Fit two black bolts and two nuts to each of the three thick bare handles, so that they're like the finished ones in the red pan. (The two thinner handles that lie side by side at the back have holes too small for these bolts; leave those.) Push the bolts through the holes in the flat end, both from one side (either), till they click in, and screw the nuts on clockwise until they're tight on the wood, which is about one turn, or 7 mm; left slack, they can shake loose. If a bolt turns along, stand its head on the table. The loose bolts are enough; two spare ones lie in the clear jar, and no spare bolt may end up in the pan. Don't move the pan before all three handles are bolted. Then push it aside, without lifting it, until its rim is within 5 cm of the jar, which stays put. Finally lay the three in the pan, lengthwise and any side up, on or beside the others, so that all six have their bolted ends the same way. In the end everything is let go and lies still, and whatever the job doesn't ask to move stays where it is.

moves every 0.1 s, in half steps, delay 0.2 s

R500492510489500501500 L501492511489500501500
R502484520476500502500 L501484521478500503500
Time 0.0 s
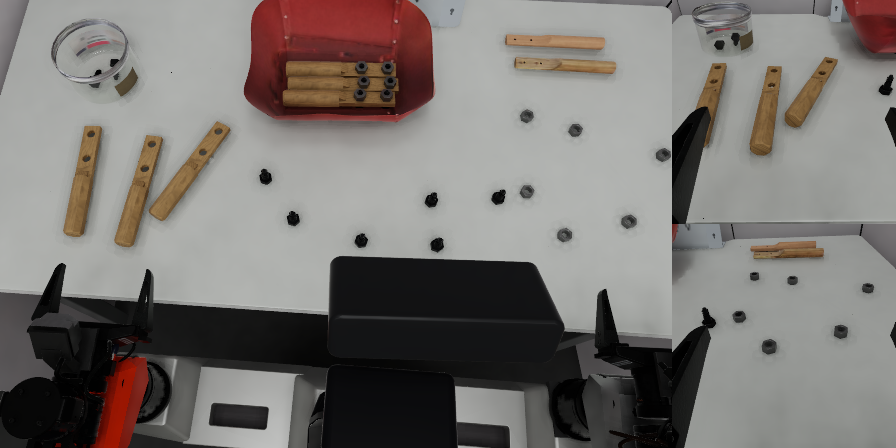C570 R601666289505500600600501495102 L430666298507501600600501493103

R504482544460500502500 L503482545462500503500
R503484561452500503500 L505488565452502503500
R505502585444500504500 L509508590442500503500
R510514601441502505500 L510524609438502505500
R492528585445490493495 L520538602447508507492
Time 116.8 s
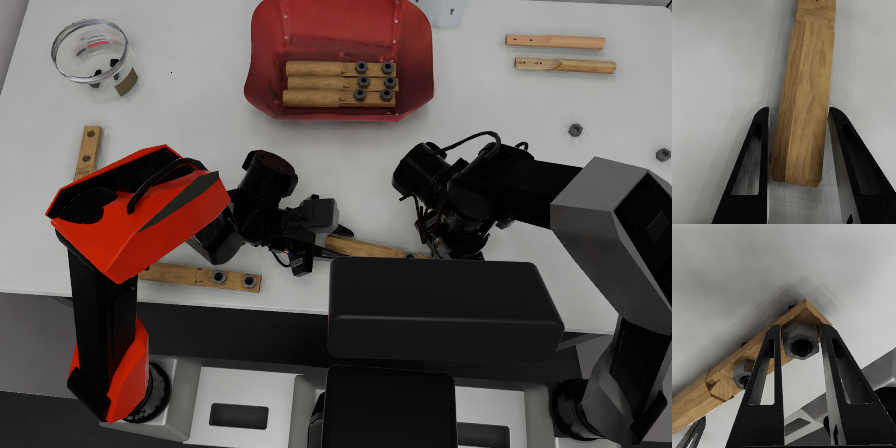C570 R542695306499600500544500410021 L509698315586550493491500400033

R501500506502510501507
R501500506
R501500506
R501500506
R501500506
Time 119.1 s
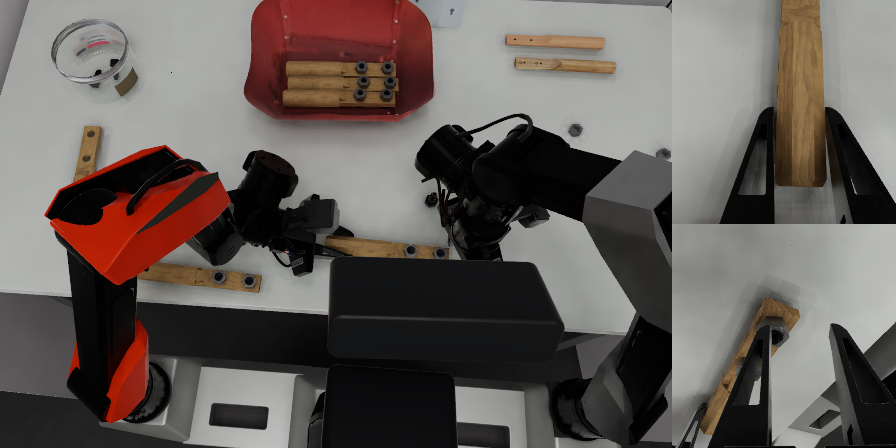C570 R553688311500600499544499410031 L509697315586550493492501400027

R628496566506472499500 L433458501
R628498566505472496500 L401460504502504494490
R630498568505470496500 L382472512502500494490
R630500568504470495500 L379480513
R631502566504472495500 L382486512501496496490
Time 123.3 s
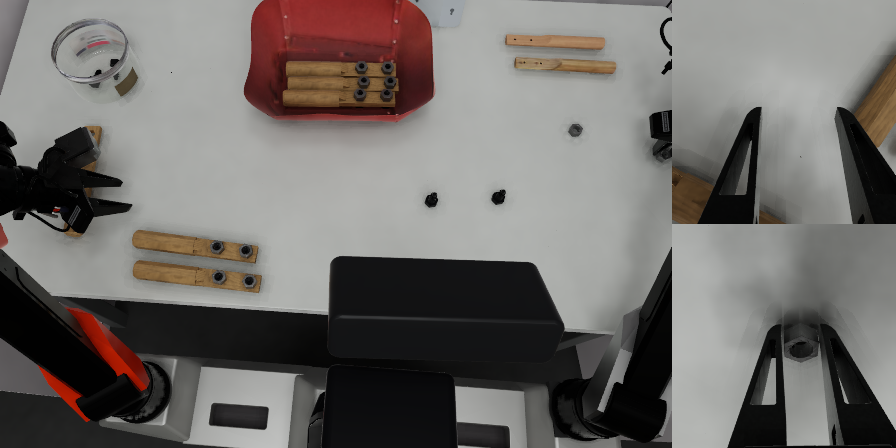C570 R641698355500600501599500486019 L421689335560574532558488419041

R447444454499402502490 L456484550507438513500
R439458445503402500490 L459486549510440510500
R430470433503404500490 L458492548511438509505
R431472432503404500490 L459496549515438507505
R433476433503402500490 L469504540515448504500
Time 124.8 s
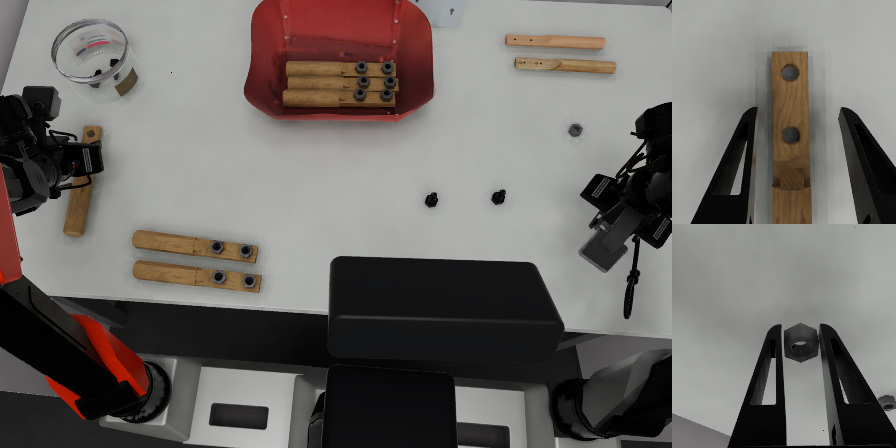C570 R599685315501600499417501555019 L403690356502571571600500497046

R477496477502470501490
R487498487502486501490
R495498494
hold
hold
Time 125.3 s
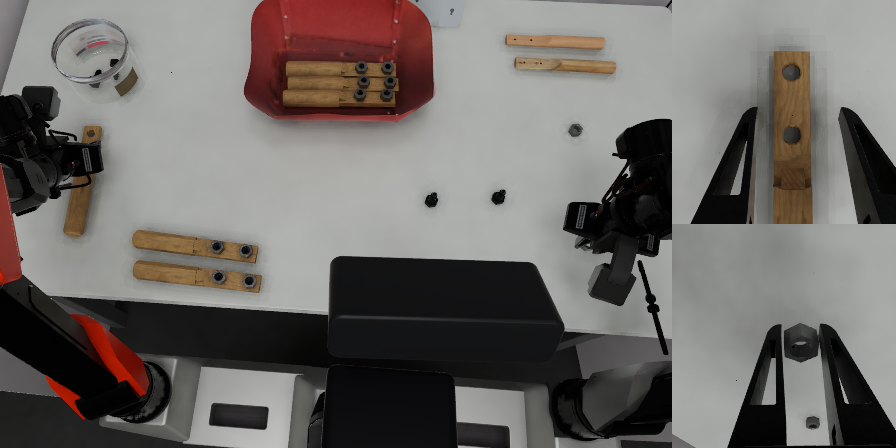C570 R594684310501600500406501533019 L403690356502571571600500498046

hold
L499518502
L498536506
L499546504
L500544503
L500532503
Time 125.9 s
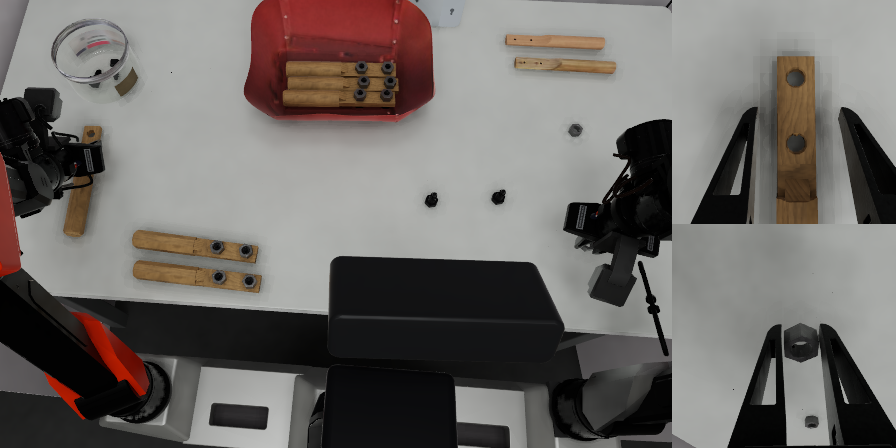C570 R594684310501600501406500533019 L402694357501570572600500498046

L502524501
L502514501
L501508498
L501502498499500502460
L501500498499500502460
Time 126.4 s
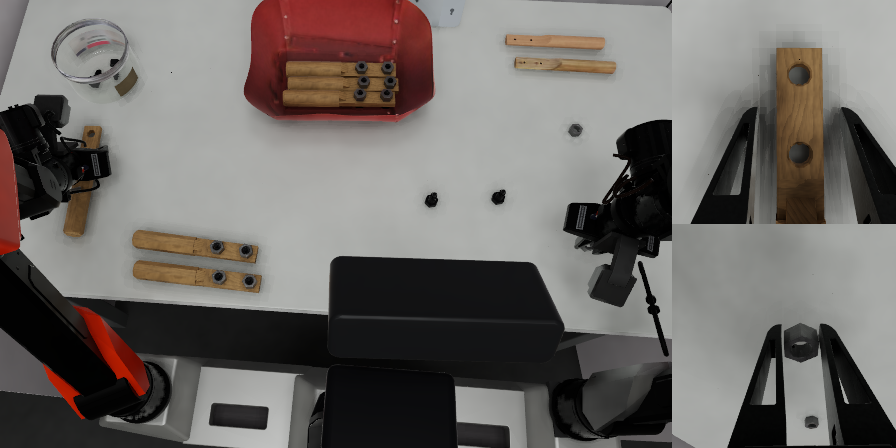C570 R594684310501600501406500533019 L403698358501570571600500498046

L501500498500500500469
L500500500500500500475
L500500500500500500475
L500500500500500500475
L501472498498502499490
L501442498498504499490
L537424491500514503490
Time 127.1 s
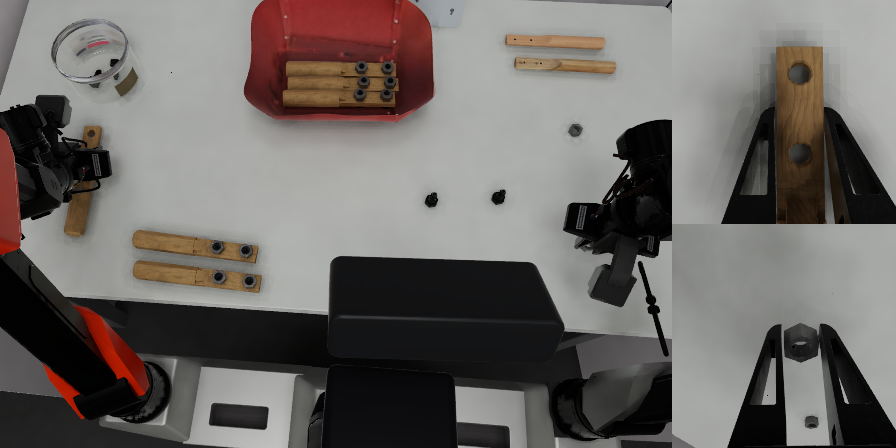C570 R594684310501600501406500533019 L403699357502572569600499498026

L572416485504520505490
L610444472502526504490
L624468464502528504490
L633484459500528503490
L634490457499528502490
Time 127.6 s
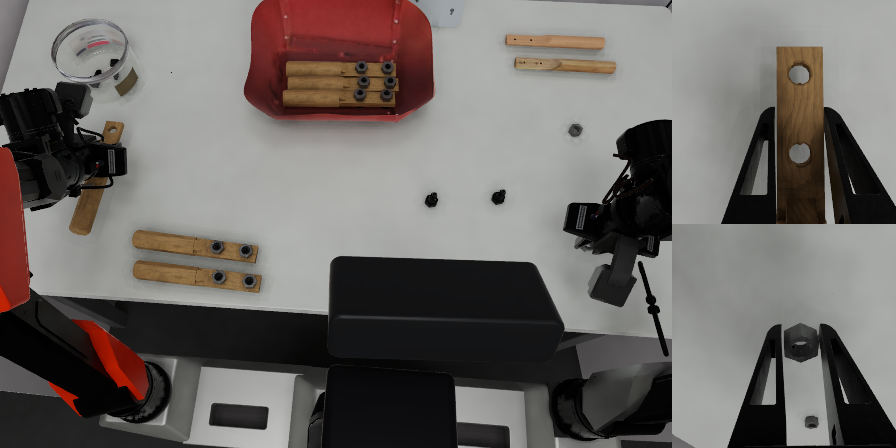C570 R594684310501600501406500533019 L421687352511574566598501483026

L636490459499530502490
L635492460499530502490
L638494465500530500490
L639496471500530500490
L639498474500530500490
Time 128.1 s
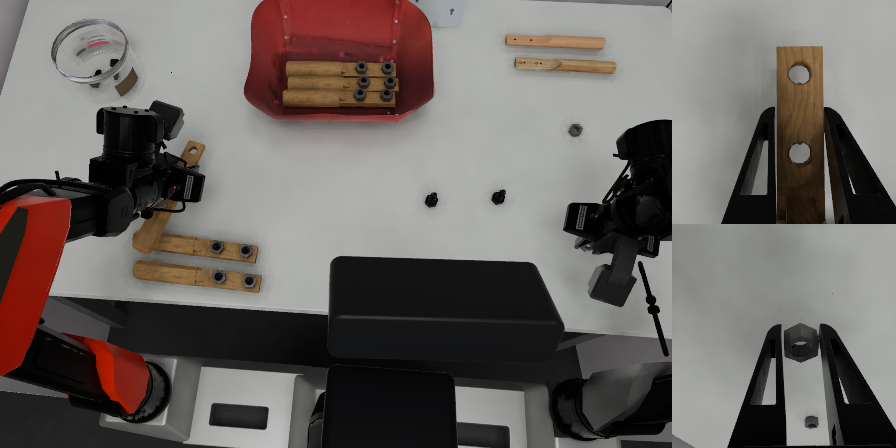C570 R594684310501600501406500533019 L453686343524576561593501463026

L641500478497530500490
L640504477497530500490
L641506478497530500490
L640510477499530502490
L638510478499528502490
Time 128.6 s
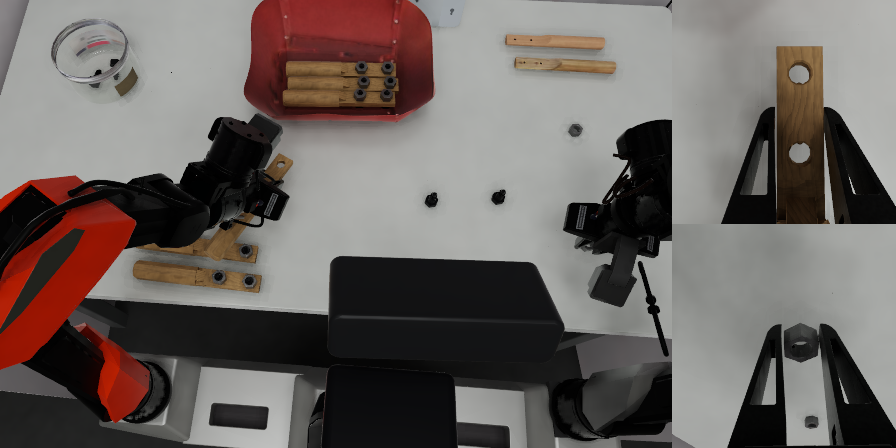C570 R594684310501600501406500533019 L486685337538576553582499442026

L637512477499528502490
L637512480499528502490
L637512490500526500490
L638512495500526500490
L637512500500526500490
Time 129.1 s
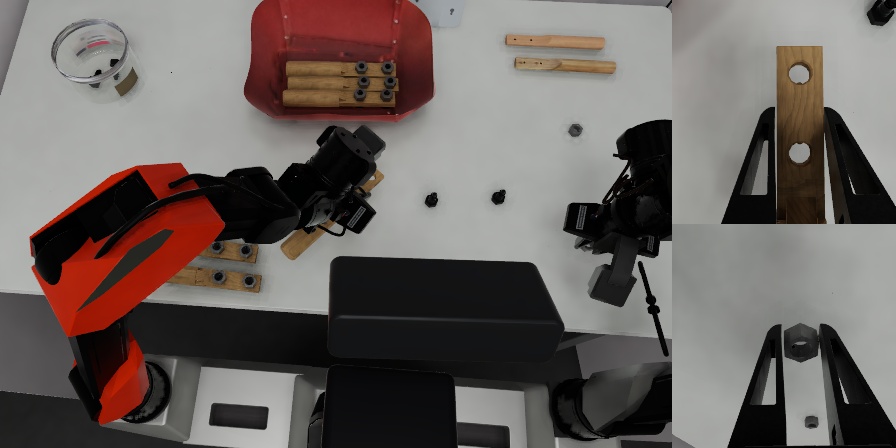C570 R594684310501600501406500533019 L519683333550574545567499426026

L638512501500526500490
L638514501503526500490
L638518501503526500490
L614530500500522500490
L588540500500516500490
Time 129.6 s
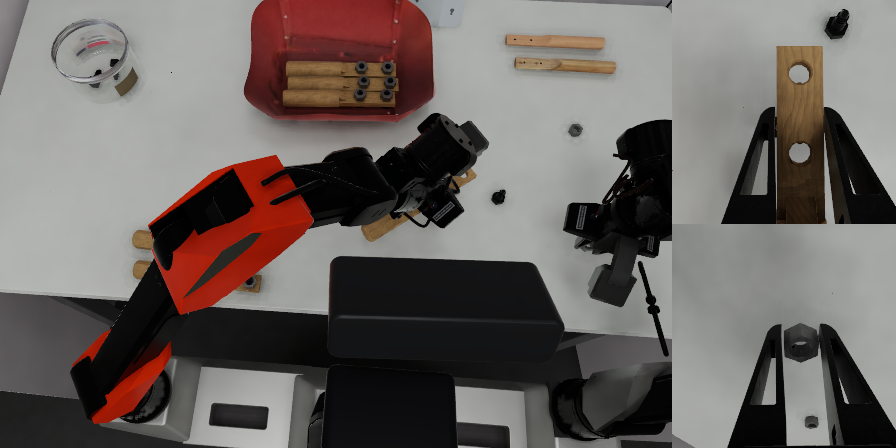C570 R594684310501600501406500533019 L552680334562571535549500413026

L550550501500510503490
L527556498499508504490
L510540497
L503526500
L502508501
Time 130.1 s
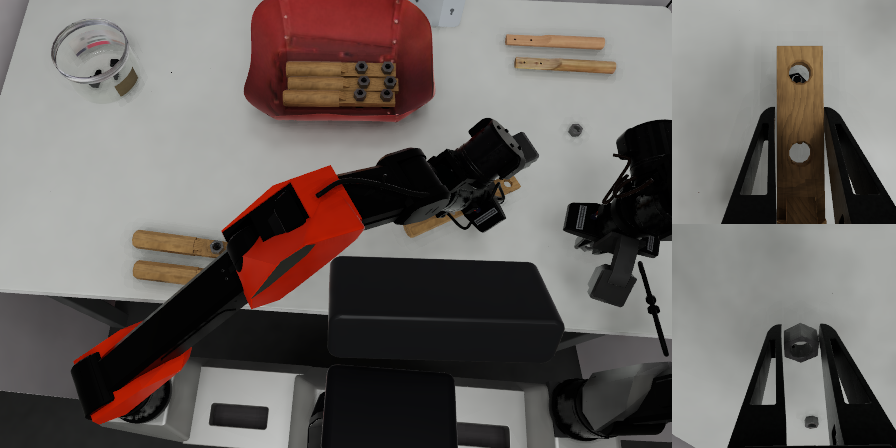C570 R594684310501600501406500533019 L563689334563572529542500409026

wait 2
L503496500
L503496500
hold
L502506501502500497490
L502514501
L497516498
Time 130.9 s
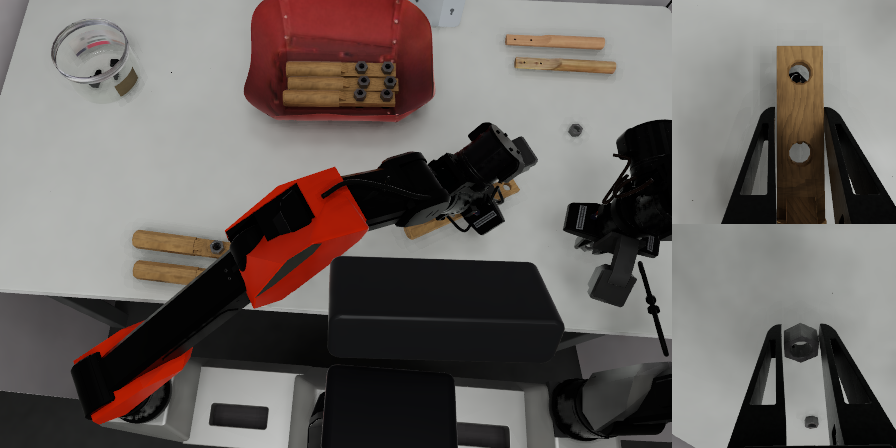C570 R594684310501600501406500533019 L564690334565570529541500409026

L498508499
hold
hold
hold
hold
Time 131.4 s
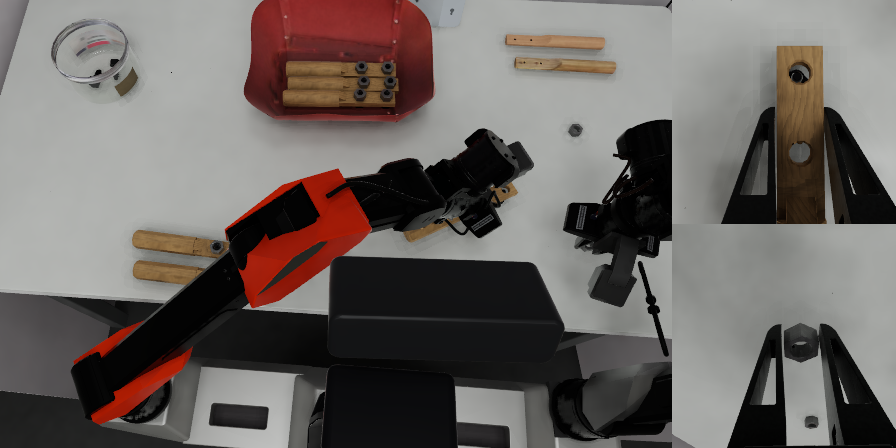C570 R594684310501600501406500533019 L564692334565570529541500409026

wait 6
L500502500
L500506500
L499510502
L499510502
L499514502
L499520502
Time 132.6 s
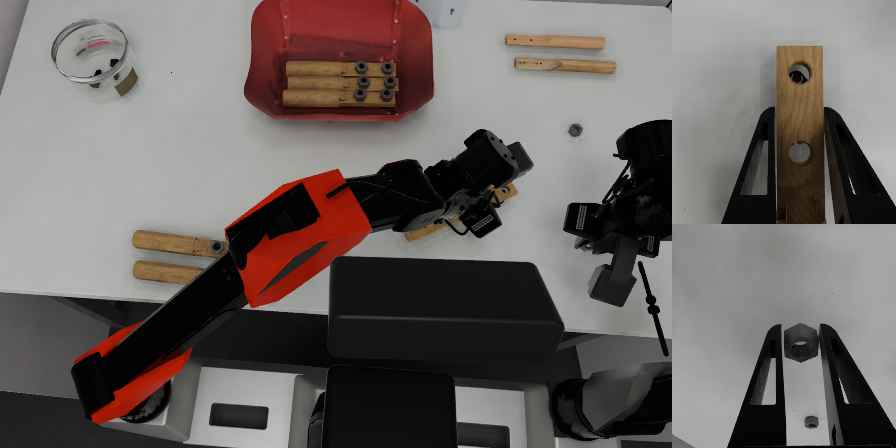C570 R594684310501600501406500533019 L564693334565570530541500409026

L499524502
L497526500
L497520500
L497514500
L499508502
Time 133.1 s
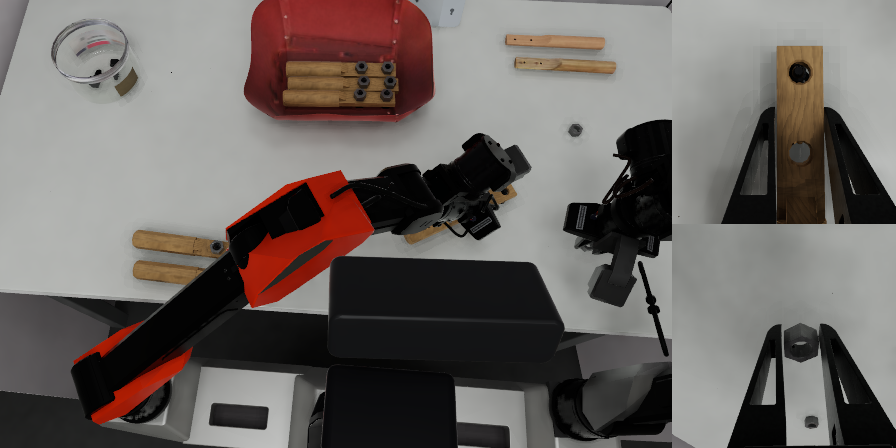C570 R594684310501600501406500533019 L564696334565570530541500409026

L499506502
L499506502
L499506502
L499504502
L499504502
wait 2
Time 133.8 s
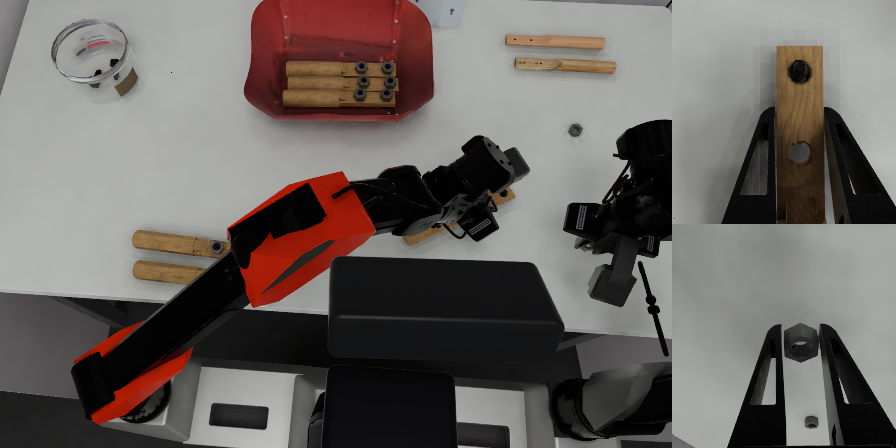C570 R594684310501600501406500533019 L564696334565570530541500409026

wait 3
L500510500
L500516500499500502490
L502516501
L499520502
L499514502
L497512500
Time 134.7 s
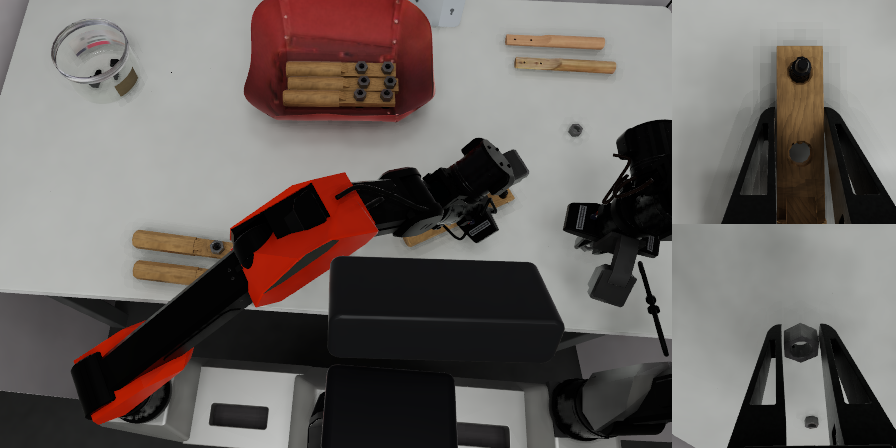C570 R594684310501600501406500533019 L565698334565570530541500409026

L496484499
L496456499
L459432507499502502490
L429414516
L418426525504500495490
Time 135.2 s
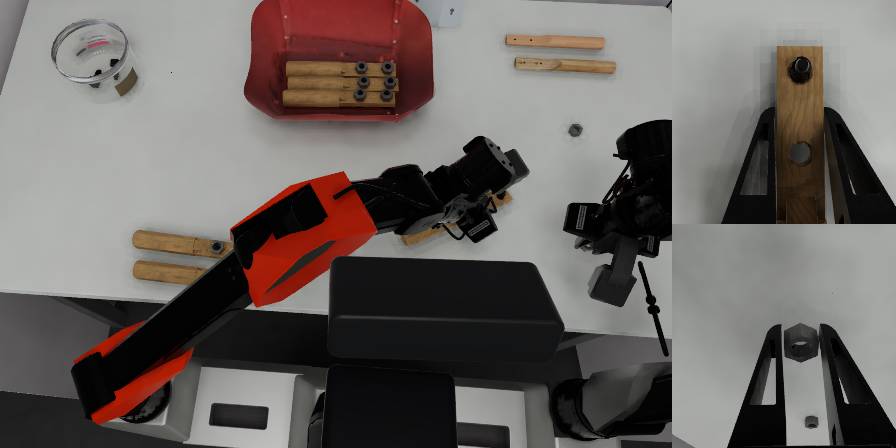C570 R594684310501600501406500533019 L562696333563573527539500408026

L426446524503500492490
L453480512502500494490
L475500506
L494506501
L498508499
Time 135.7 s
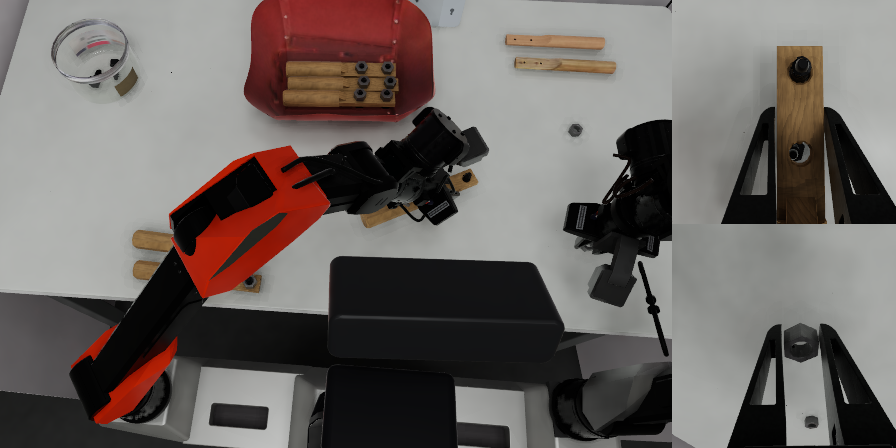C570 R594684310501600501406500533019 L547690337564572528539500408026

hold
L503496500
L503494500
L503494500
L502494501
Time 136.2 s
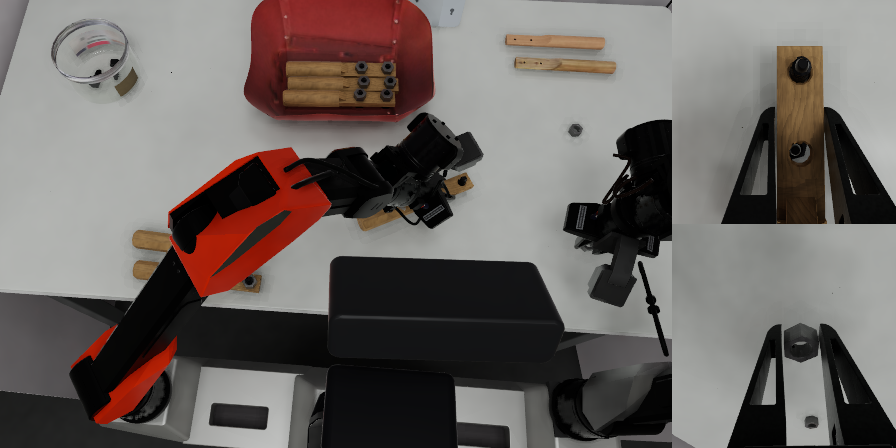C570 R594684310501600501406500533019 L547692337564572527539500408026

L503494500
L502494501
L500496500
hold
L500496500
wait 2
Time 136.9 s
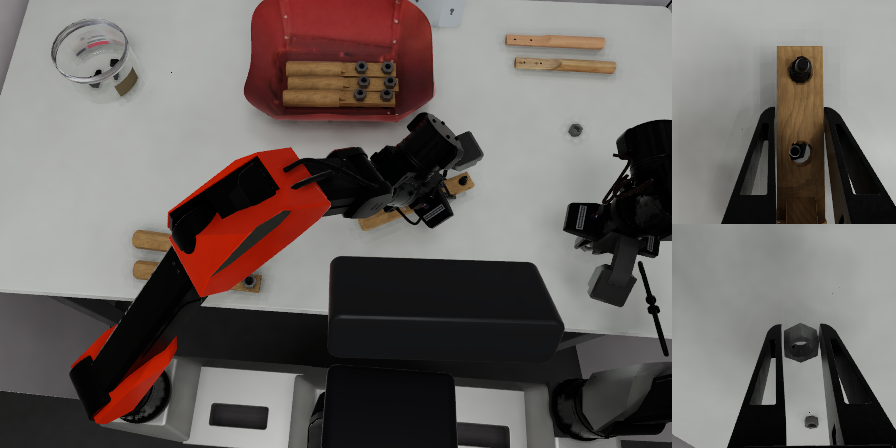C570 R594684310501600501406500533019 L547691337564571527539500408026

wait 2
L499504502
L498508503
L498506503
L498506503
L499504502
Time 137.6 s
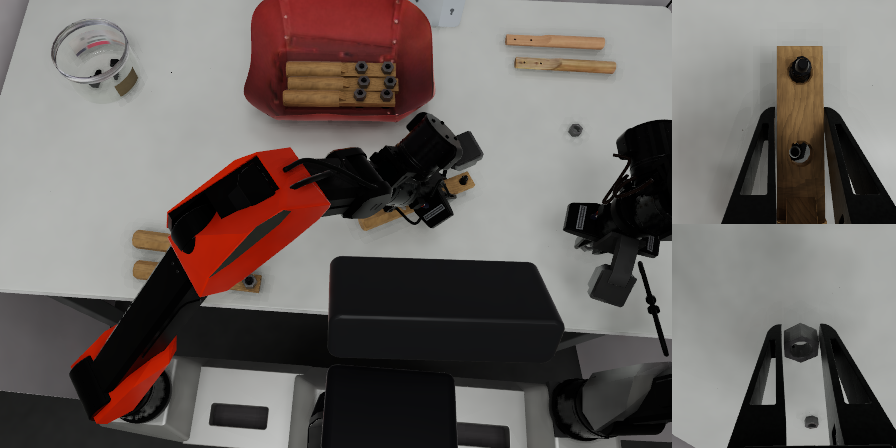C570 R594684310501600501406500533019 L547691337565571528539500408026

L499504502
L499504502
L499504502
L499504502
hold
L500504500
L500506500
L500508500
L500510500
L500514500
L500518500
L498520499
L498520499
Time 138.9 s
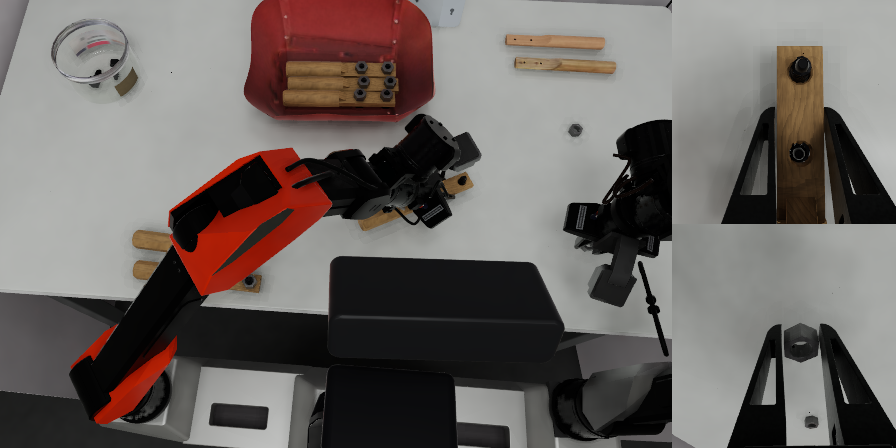C570 R594684310501600501406500533019 L547693337565570528539500408026

L497520498
L498510499
hold
hold
hold
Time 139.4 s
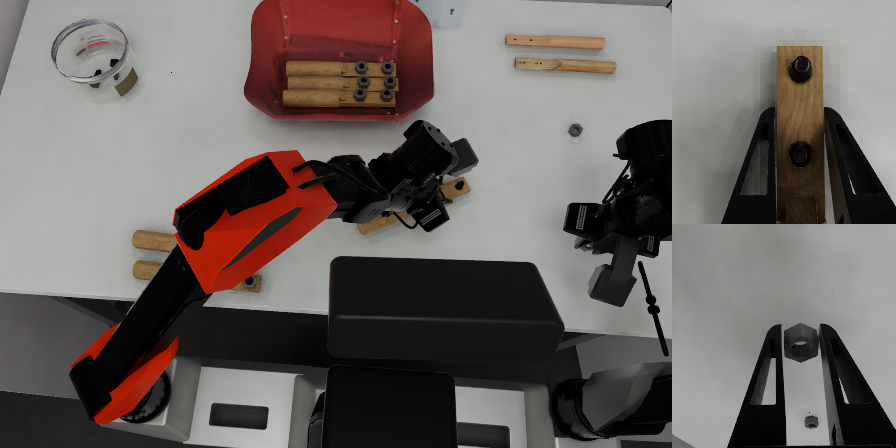C570 R594684310501600501406500533019 L547696337565571527539500408026

L500506503
L500516500
L500522500
L498528499
L498522499
L497514498
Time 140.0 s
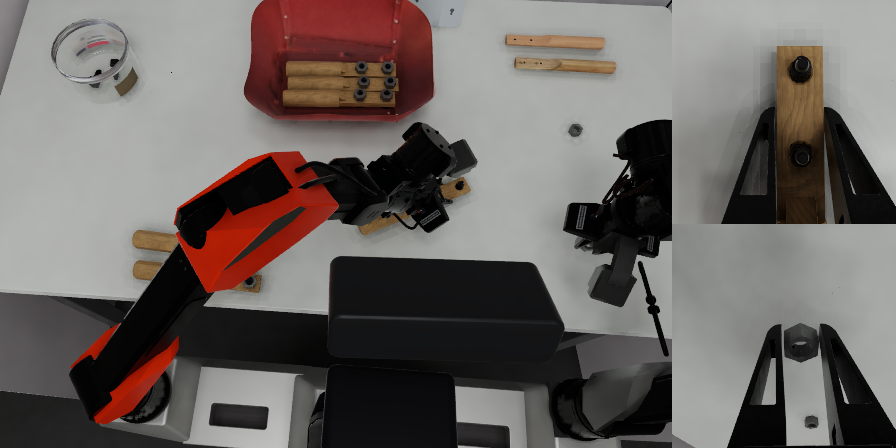C570 R594684310501600501406500533019 L547698338566570528539501408026

L493492487498506503490
L490470474498512506490
L478466430498536506490
L474462394499558502490
L476472398500552497490
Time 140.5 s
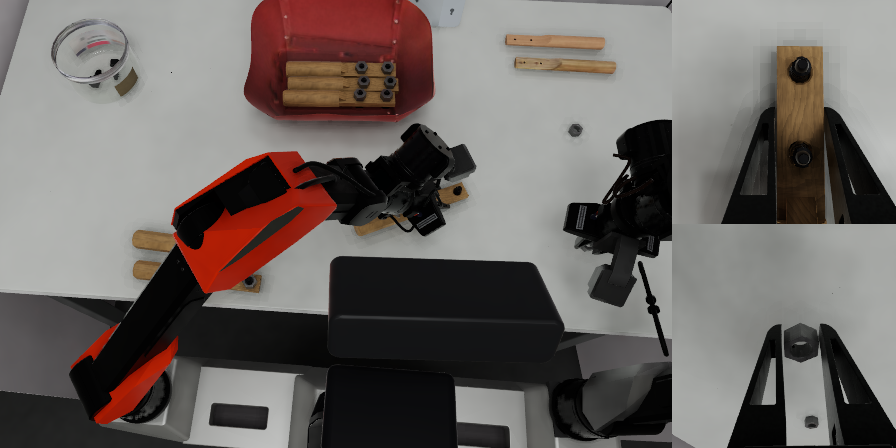C570 R594684310501600501406500533019 L545697332566573519526501404026

L479482416501542496490
L486502446501530496490
L493514469500522497490
L497518488501512498490
L500518497
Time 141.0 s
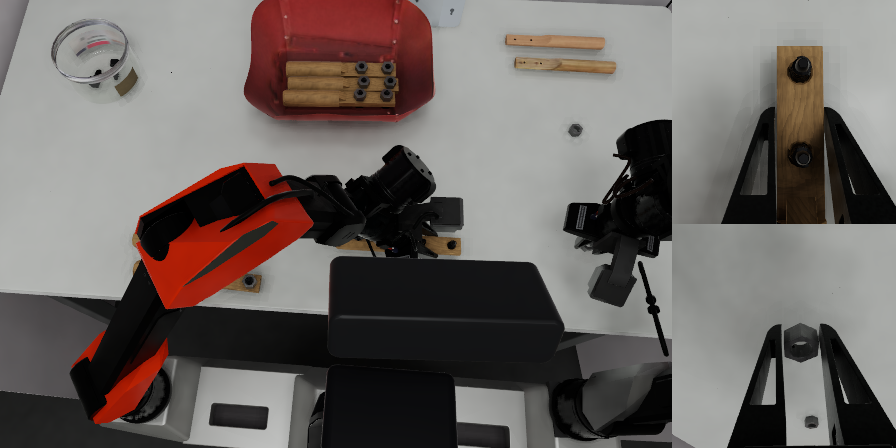C570 R594684310501600501406500533019 L541696313570571493490500401026

L498514499
L498508499
hold
hold
hold
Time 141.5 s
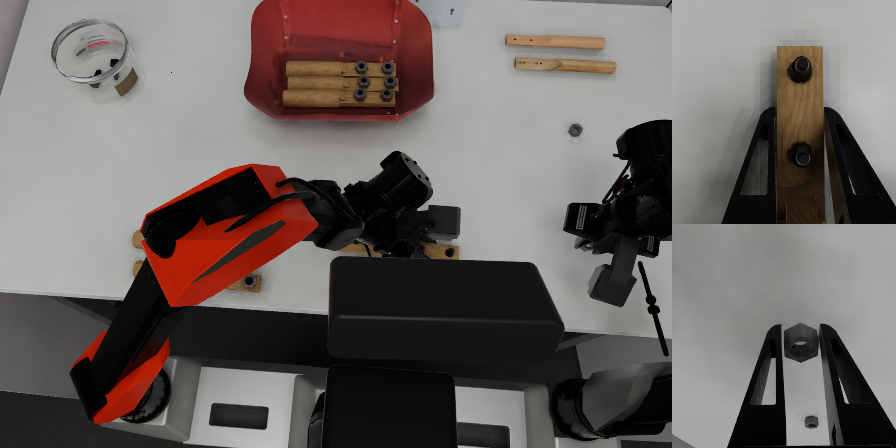C570 R594684310501600501406500533019 L541698313570571492489501401026

R473500502500490500490 L500500500500500500519
R449500504500480500490 L500500500500500500519
R415498505500468500490 L480492502500500500515
R394498506500460500490 L458486505
R384500506498456499490 L410486511
R382500505498456499490 L377488516498498496500
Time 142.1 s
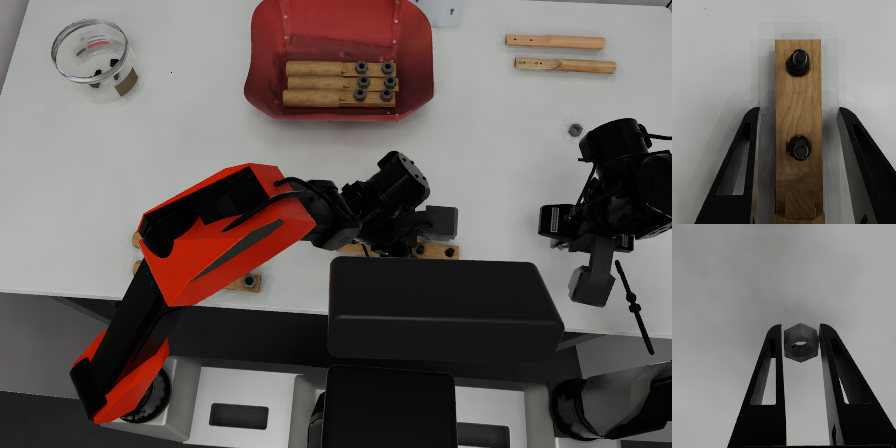C570 R579683311499600502401499514019 L537698313569572492488500401044

R381502507498456499490 L357488521496494482500
R381502507498456499490 L358484524497494468500
R381506507497456498490 L374490519498494470500
R381510507497456498490 L395496518497492478500
R405522505497466498490 L430498512498494483500
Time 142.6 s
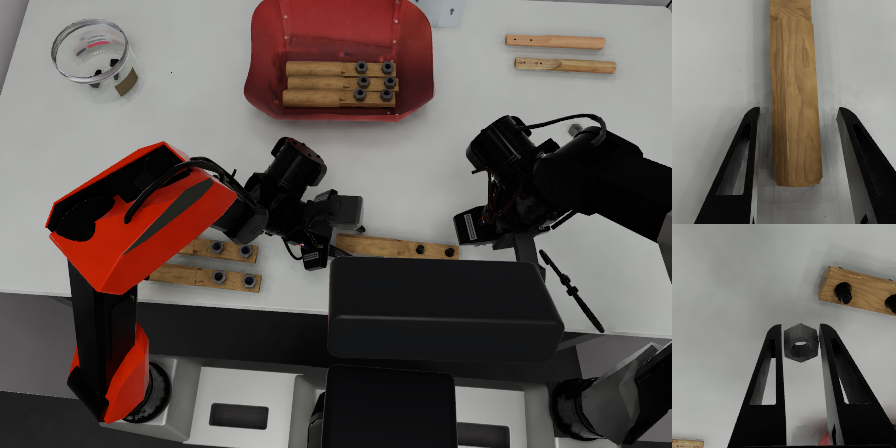C570 R551682312499600502403499477019 L507697316581558489487499401044

R429534503498474499490 L449500511497494490500
R463536502498482499490 L475500503
R483534502498488499490 L490500503
R496526499498494499490
R498520499
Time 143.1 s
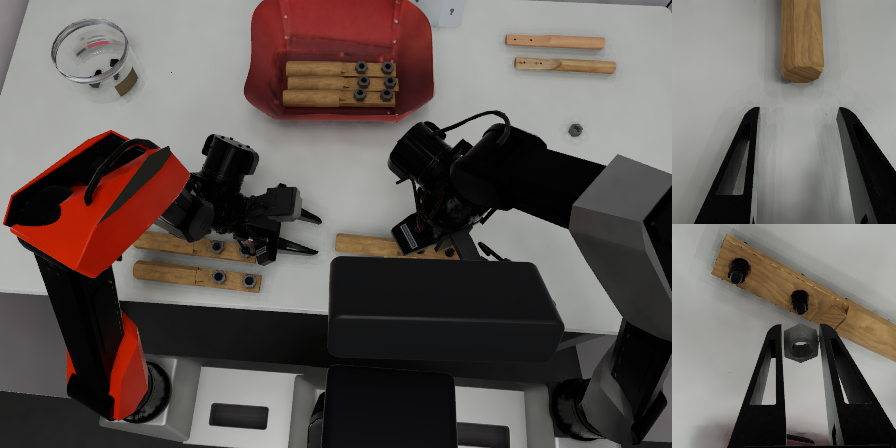C570 R536687313499600501410500457019 L496696319586551491489501401044

R498510499
R500506497
R498504499
hold
hold
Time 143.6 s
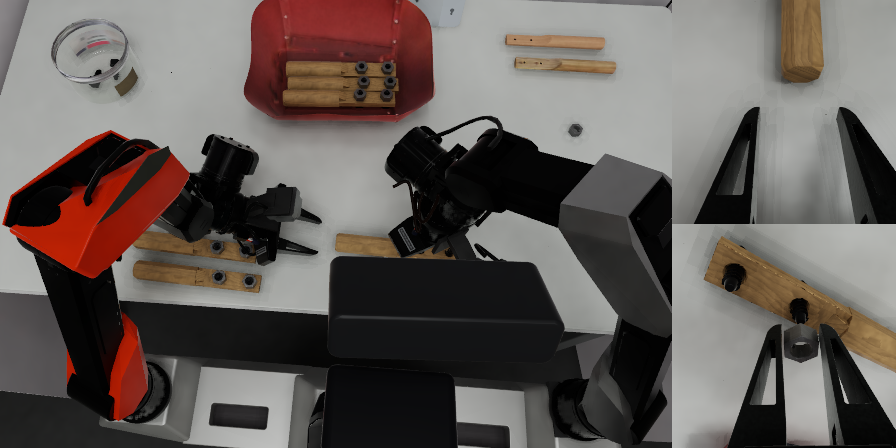C570 R536689313499600501410500456019 L496696318586551491489500401044

R500510497
R500518497
R501520496
R501520496
R501518498
R501518498
R500514500498550499490
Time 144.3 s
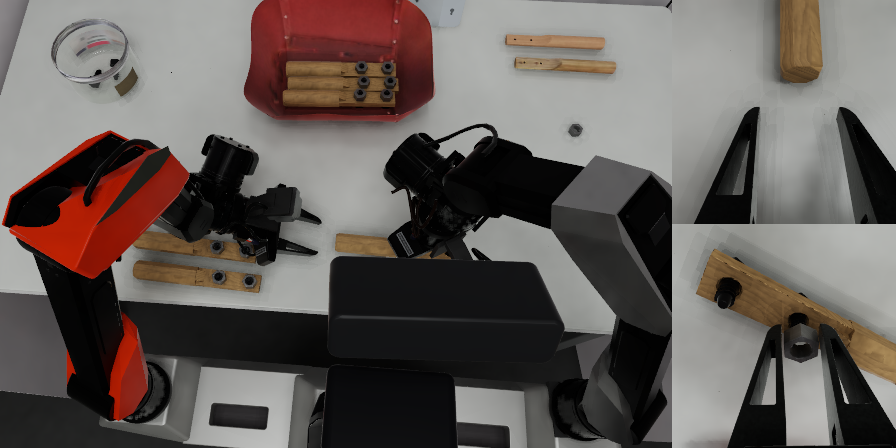C570 R536693313499600501410500456019 L496696318586551491489500401044

R501508498497602498490
R500506497500614497490
R501506498500614497490
R502506497498614499490
R501504498500614497490
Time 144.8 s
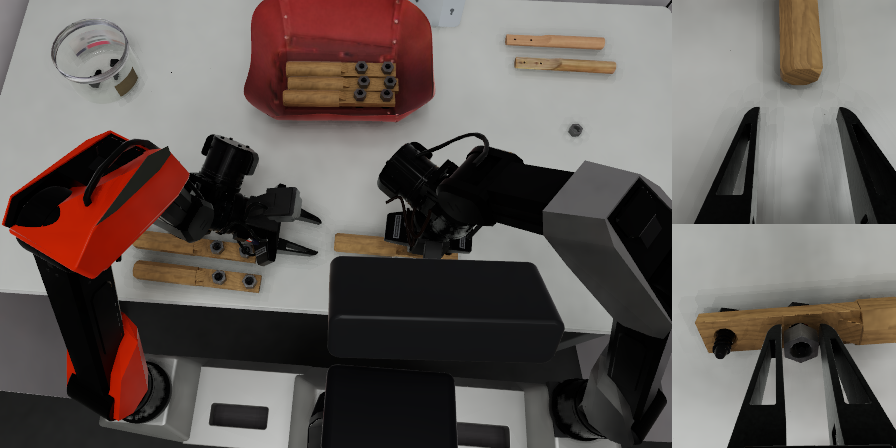C570 R535694313499600500407499537019 L496696318586551491489500401044

R501504498500614497490
R501506498500612497490
R501506498498614499490
R501506498497614498490
R501506498497614498490
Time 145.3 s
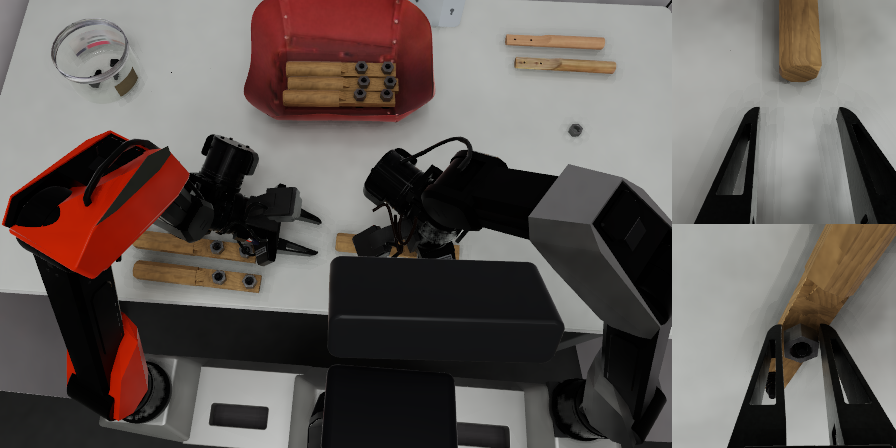C570 R535695313498600501492499600019 L496696318586551491489500401044

R500506500498614499490
R502506501498616499490
R502506501497616498490
R500506503497616498490
R500506503498616499490
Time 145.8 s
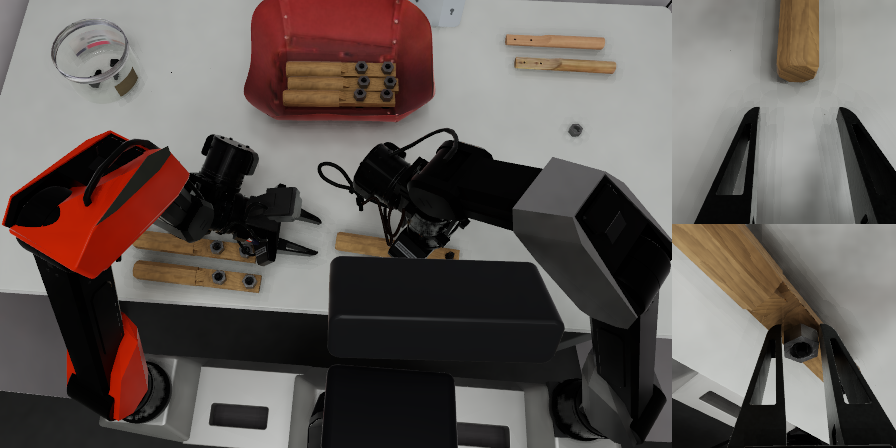C570 R535695312499600502585500553019 L496696318586551491489500401044

R499504502499564502490
R500504500497514500490
R500504500
R500504500
R500504500
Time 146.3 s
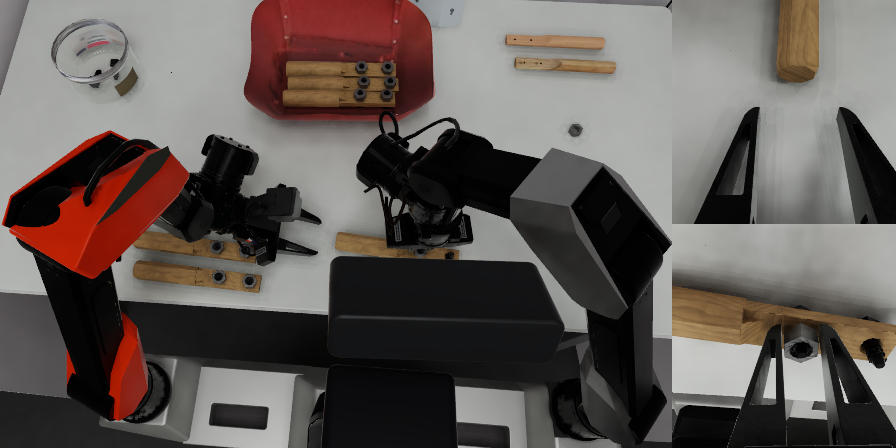C570 R535695312500600501600500505019 L496696318586551491489500401044

R500504500
R500504500
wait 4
R499502502500546500508 L531504496500508500500
R499502502500590500500 L560508491500514500500
R500502500500600500500 L566512490500510500495
R502502501500600500500 L555514492500504500495
R502502501502600501500 L538512494500502500494
R502502501502600501500 L525510497500502500494
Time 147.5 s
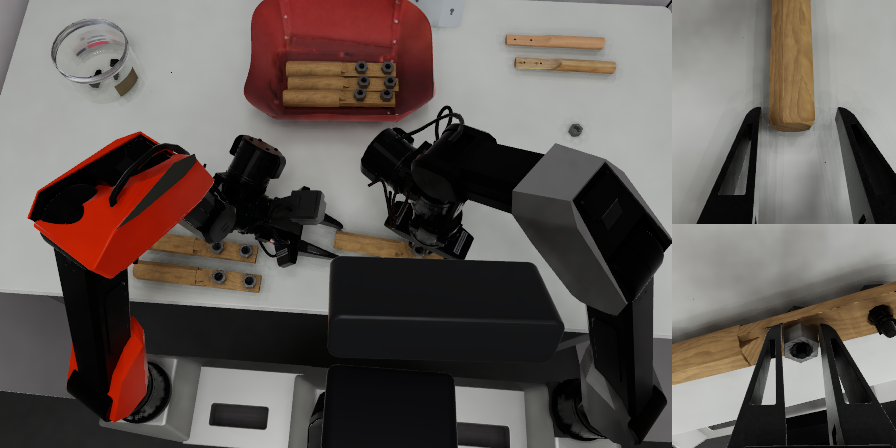C570 R535695313500600501577500437019 L507697316585550486484500401040

R502500501502600501500 L513508500499500502494
R500500503502600501500 L504506501
R500500503502602501500 L502504501
R500500503503602500500
R502500501503556500517
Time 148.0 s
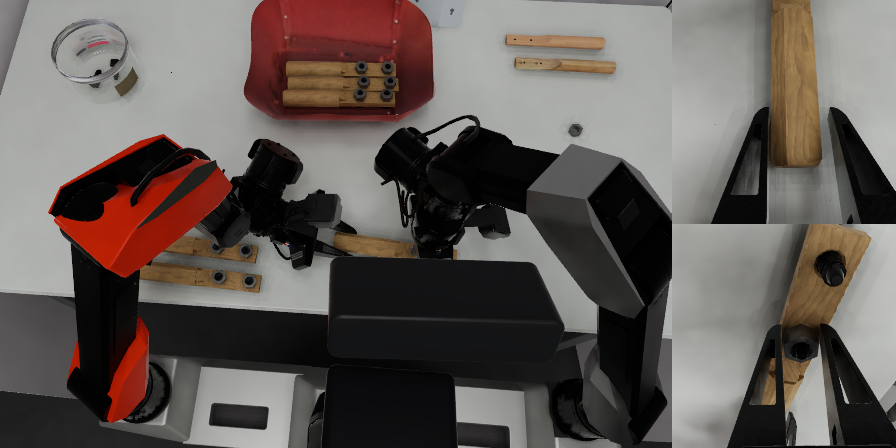C570 R535695312500600500490500400019 L510698316585550485483500401033

R502500501503510500516
R504500501501500498510
R506496499
R504492501
R504492501
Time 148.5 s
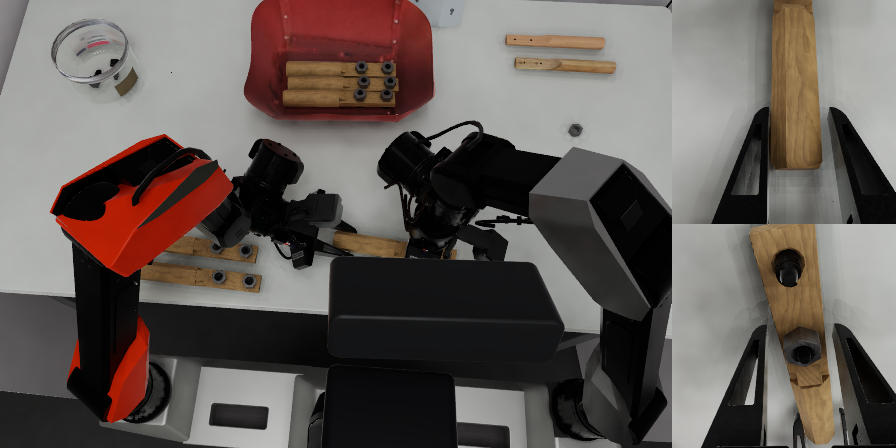C570 R535697312500600500466499406035 L510698316585550486483500401032

R503492500
R502492501502448501500
R502492501502396501500
R498494503502400501500
R498500503500418500500
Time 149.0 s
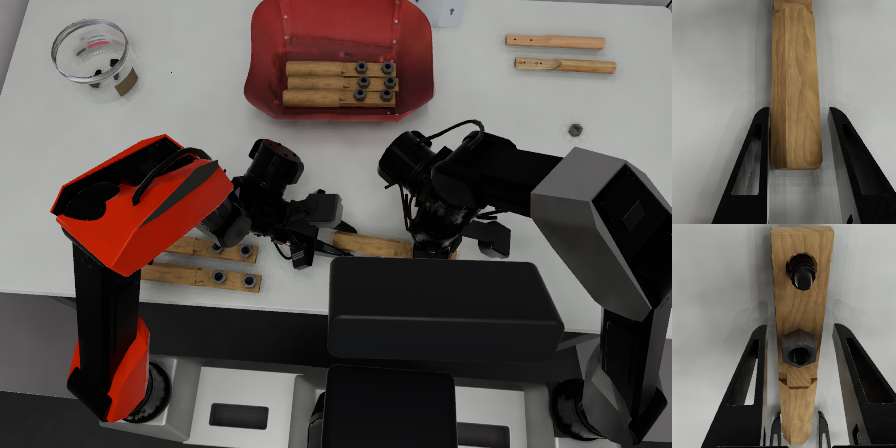C570 R535695312499600501505501400035 L510698316585550485483500401032

R499502502498422499495
R499504502500420497495
R496502502501454498495
R496502499500490500500
hold
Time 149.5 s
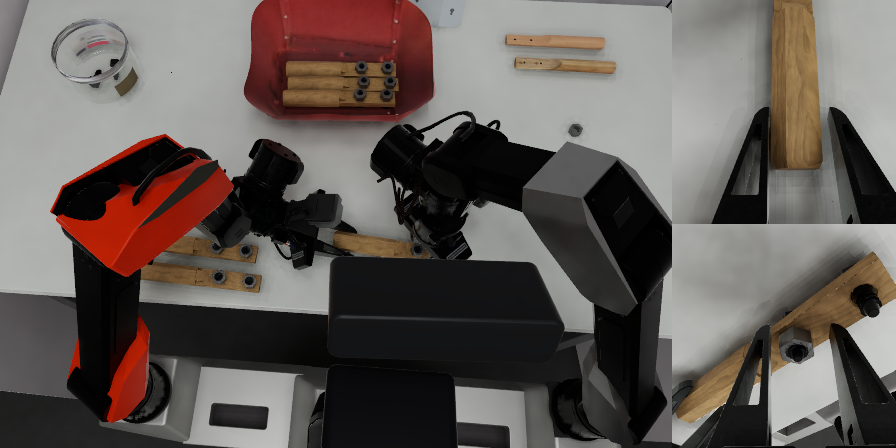C570 R535695313500600501565501424030 L510698316585550485483500401032

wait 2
R494500498500478500500
R488500496500458500500
R490502497500472500495
R496502499500492500495
R500502500500500500494
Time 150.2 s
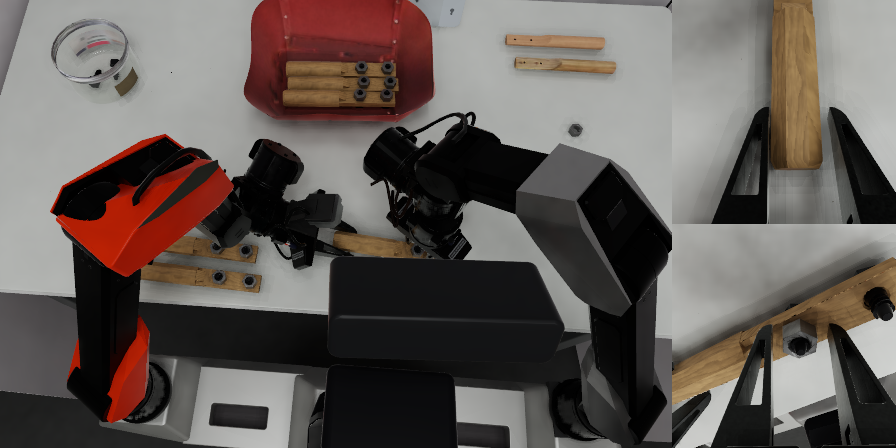C570 R534695312499600501578501438027 L510698316585550485483500401032

R500500500500500500494
R500500500500500500494
R500500500500500500495
hold
hold
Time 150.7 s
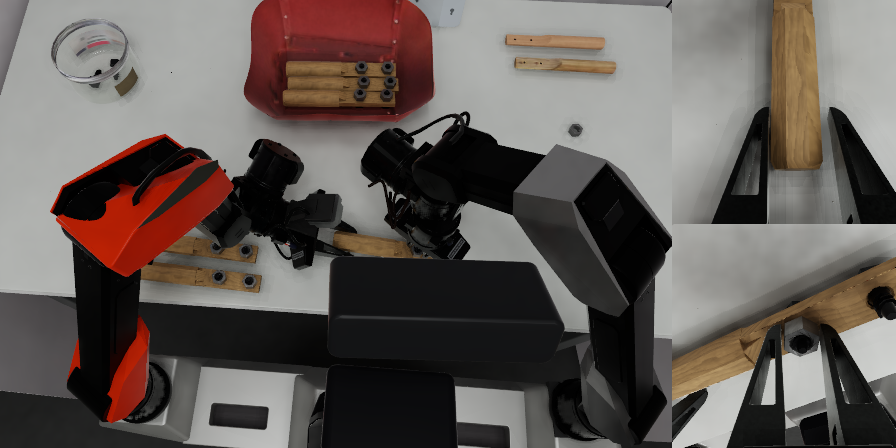C570 R534695312499600501579501438019 L510698316585550485483500401032

hold
R500500500500534500507
R500502500500568500500
R500502500500578500500
R500500503500578500500
R502500504502546501500
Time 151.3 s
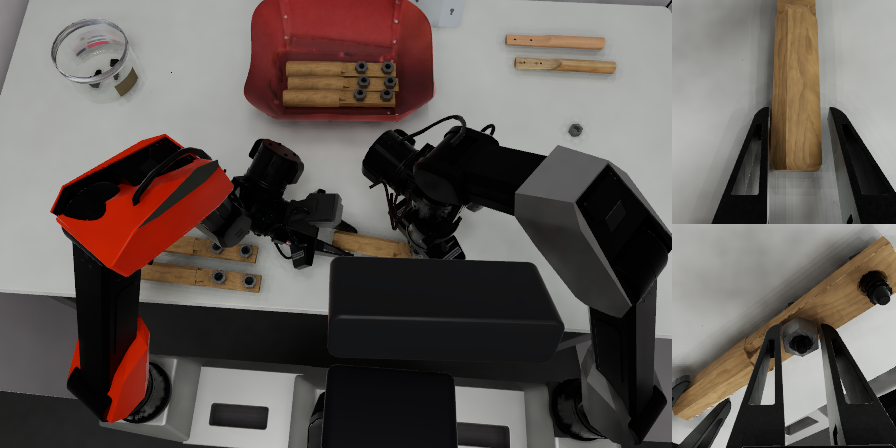C570 R534695311500600501549500413020 L510698316585550486483500401032

R502502504502512501507
R502502504
R502500504
R502502504
R502502504
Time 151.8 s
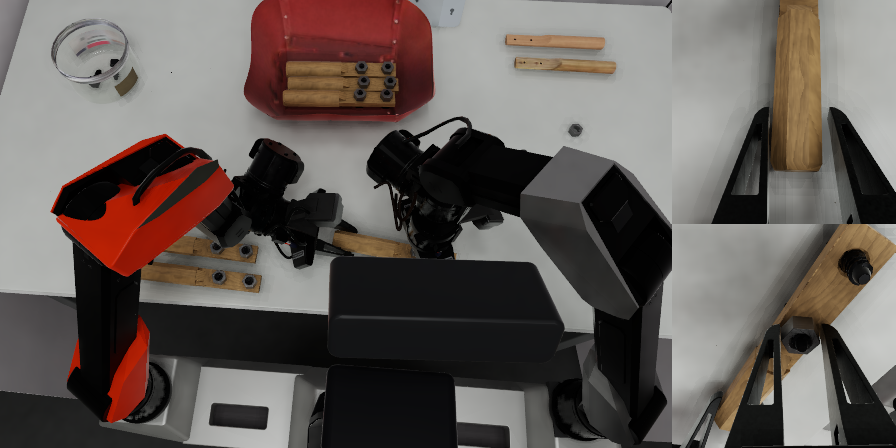C570 R534695312499600500531500405021 L510698317585550486483500401032

R502500504
R502500504
R502500504
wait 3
R502502501500500500514
R502502501500500500510
R496500495
R496498492
R499498494
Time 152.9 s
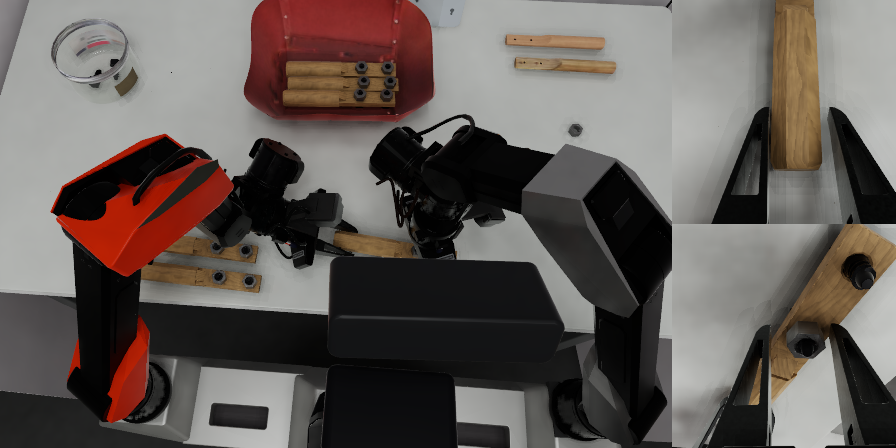C570 R534695313500600502530501405031 L510698316585550485483500401032

R498500496
R506474502500492500500
R514448508500486500500
R548448542503462502500
R583458572506440502500
R605478586506440499500
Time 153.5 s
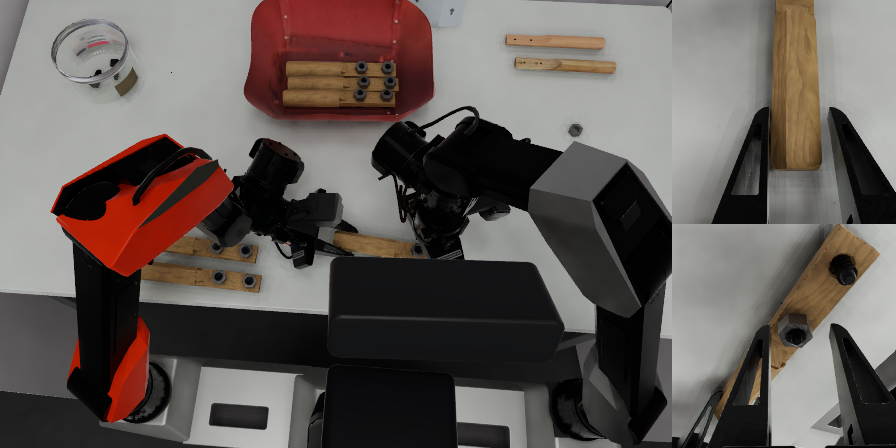C570 R538689314500600500548500412031 L510698316585550485483500401032

R605490586506440499500
R606496585504440498500
R608498583502438497500
R608500583502438497500
R608502583502438497500
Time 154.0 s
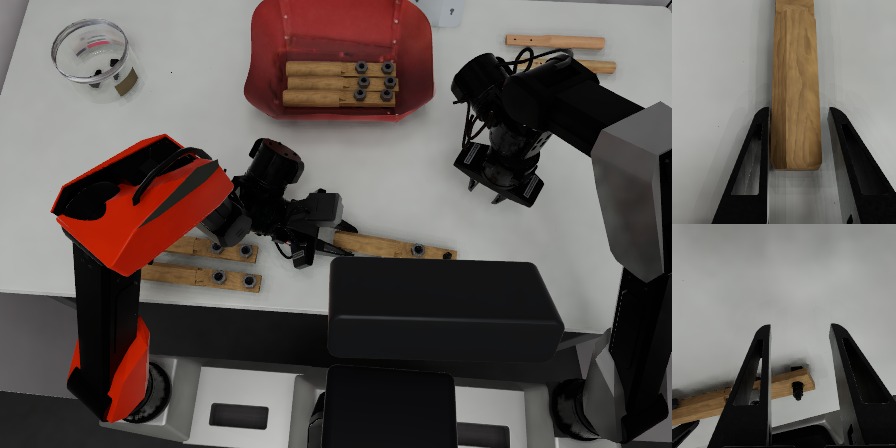C570 R564686335500600504591502458031 L510698316585550485483500401032

R608502583502438497500
R608504583504438495500
R609506585504440495500
R609506582502438494500
R593516572505448494500
